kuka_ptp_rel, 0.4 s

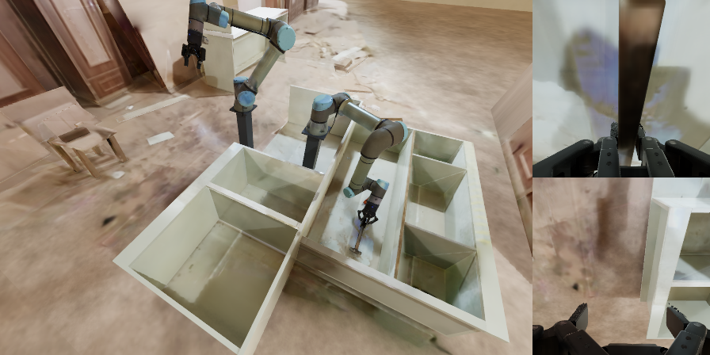R joints 44 -128 111 -95 -70 -41, 371 -363 881, 48 1 -87, 1 100 2, 87. L joints 148 -2 91 -202 -122 52, 334 820 89, 62 0 -78, 0 100 0, 21. Camera 1253 590 1354, -58 -32 -75, -48 88 0

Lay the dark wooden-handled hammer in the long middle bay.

R: GRIP(87.6)
L: PTP_REL {A1 0.00, A2 1.04, A3 -1.10, A4 0.26, A5 -0.12, A6 0.50}
L: GRIP(60.5)
